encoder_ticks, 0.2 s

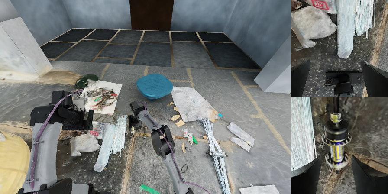R joints 31 143 126 -55 -12 23, 426 62 43, 16 34 -93, 20 -93 -31, 52. L joints 11 85 110 -88 6 9, 270 288 319, 46 -1 -89, 0 -100 1, 87. Camera -44 -53 876, 70 2 -71, 3 -100 0
2399,3669,3478,1426,1908,2305,52,2169,3013,3299,1047,2111,2151,87

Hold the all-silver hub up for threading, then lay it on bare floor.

2403,3681,3480,1441,1921,2314,53,2169,3013,3299,1047,2111,2151,87
